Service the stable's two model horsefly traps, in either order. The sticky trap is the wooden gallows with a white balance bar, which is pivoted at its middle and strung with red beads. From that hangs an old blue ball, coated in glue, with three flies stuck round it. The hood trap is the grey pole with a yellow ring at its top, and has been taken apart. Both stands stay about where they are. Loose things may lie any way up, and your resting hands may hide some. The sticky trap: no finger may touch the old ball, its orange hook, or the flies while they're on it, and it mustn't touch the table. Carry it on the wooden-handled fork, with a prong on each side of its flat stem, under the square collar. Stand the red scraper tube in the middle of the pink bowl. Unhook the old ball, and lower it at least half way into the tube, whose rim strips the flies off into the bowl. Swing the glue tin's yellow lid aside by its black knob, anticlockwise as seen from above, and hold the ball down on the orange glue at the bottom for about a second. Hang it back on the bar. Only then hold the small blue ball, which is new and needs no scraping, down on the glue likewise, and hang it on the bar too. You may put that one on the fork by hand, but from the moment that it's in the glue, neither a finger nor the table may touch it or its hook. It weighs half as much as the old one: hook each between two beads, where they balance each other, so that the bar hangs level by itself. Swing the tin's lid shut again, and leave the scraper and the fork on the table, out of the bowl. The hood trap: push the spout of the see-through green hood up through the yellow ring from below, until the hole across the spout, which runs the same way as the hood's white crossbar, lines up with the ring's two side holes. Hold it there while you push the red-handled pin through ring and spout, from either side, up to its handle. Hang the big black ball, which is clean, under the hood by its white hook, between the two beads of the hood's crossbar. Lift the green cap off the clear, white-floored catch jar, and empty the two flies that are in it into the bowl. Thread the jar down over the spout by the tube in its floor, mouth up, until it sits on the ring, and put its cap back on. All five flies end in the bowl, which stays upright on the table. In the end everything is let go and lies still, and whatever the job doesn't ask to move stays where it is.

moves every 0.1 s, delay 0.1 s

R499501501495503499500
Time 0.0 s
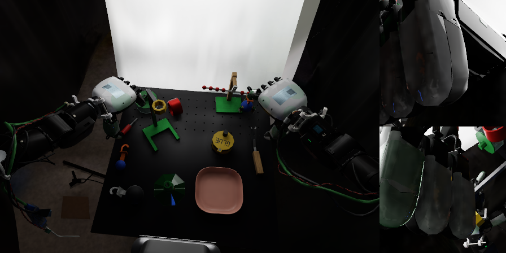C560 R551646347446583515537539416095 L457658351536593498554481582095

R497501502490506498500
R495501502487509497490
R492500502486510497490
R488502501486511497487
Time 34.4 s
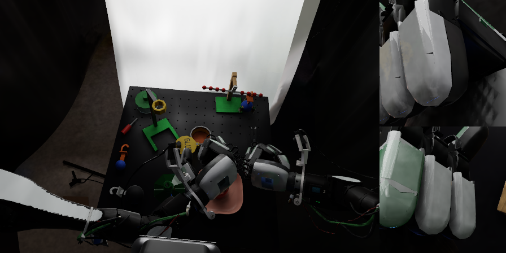C560 R553667329495577564600500507033 L508640323494559581592472527063

L482481519504498498500
L481478521504499496500
L479474524505499496500
L481480519505497498500
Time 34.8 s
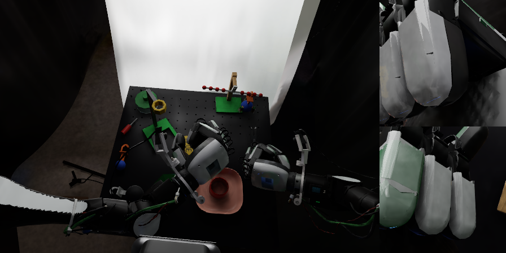C560 R553667329495577564600500507033 L504633328497556582591467526063

L481480520504497498500
L482477521504498496500
L481474523505499496500
L482480519504498497500
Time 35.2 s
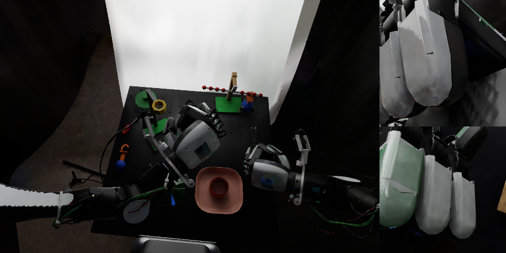C560 R553667329495577564600500507033 L498624336500552586588459525063

L483484516503497498500
L487486513502498498500
L490487512502499498500
L491488511
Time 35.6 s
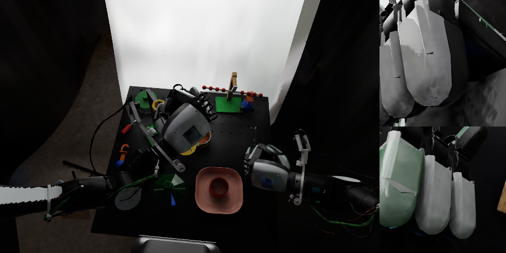C560 R553667329495577564600500507033 L494618341500549587586455525063

L491491509502499499500
L492492507
L494493506
L494493506501499499500
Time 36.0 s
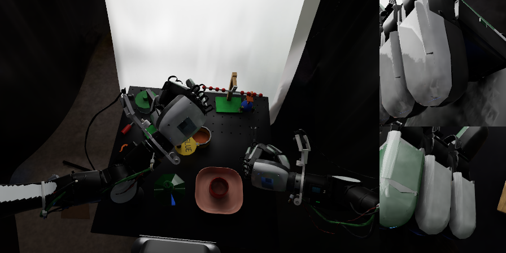C560 R553667329495577564600500507033 L492615343500548588585454525063

L495494506
L495494506501499499500
L496496504
L497498502
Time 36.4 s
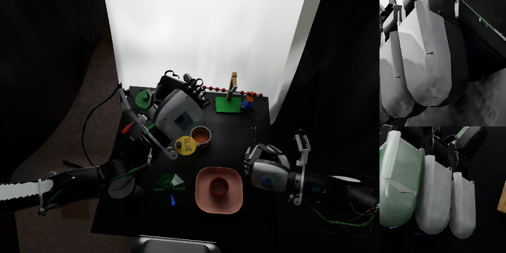C560 R553667329495577564600500507034 L491613345500547588585453525063

hold
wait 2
R500508500
R500516500
R499520499
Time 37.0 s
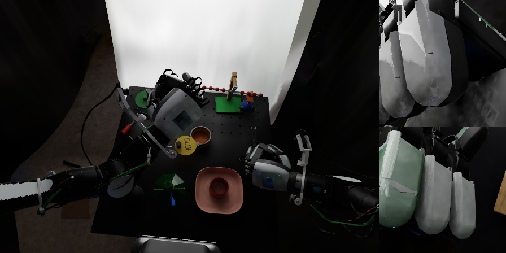C560 R554668330496576565600500506034 L490613345500547588584453525063

R497520498
R496516498
R498513499
R498509499
